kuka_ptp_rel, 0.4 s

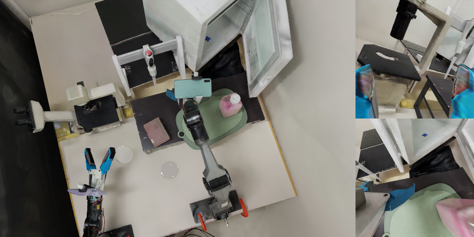R joints 4 109 -118 -12 63 159, 550 -281 221, 62 -14 -77, -25 -97 -3, 141. L joints -18 61 -21 -2 -41 115, 399 148 264, 95 -30 4, -29 -87 41, 116. Camera 172 -140 1534, 20 -6 -98, -30 -96 0

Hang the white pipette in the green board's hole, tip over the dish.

R: PTP_REL {A1 0.02, A2 -8.35, A3 10.16, A4 5.05, A5 -9.81, A6 -7.58}
R: GRIP(122.7)
L: PTP_REL {A1 -13.62, A2 -4.12, A3 -1.07, A4 -3.77, A5 6.73, A6 -15.49}
L: GRIP(97.2)
